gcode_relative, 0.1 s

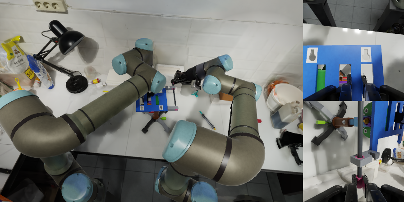R 567 -140 278, 21 67 -71, -8 74 67, 13. L 439 12 266, -25 -2 -97, -8 100 0, 19. Camera -96 -38 1053, 56 2 -83, 6 -100 2

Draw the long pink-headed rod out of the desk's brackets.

T1 G91 G1 X0.0 Y0.0 Z0.0 A0.0 B0.0 C0.0 S0.0
T2 G91 G1 X0.0 Y0.0 Z0.0 A0.0 B0.0 C0.0 S0.3
